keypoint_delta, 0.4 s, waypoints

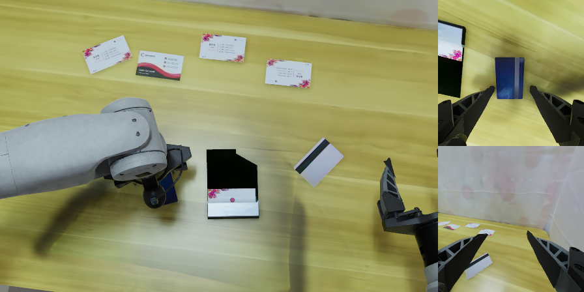R 301 780 162, -13 26 96, 99 0 13, 82. L -119 950 170, 0 100 0, -96 0 -27, 74. Camera 967, 0 97 23, 100 0 0

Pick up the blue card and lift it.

L501506501505500503496500500
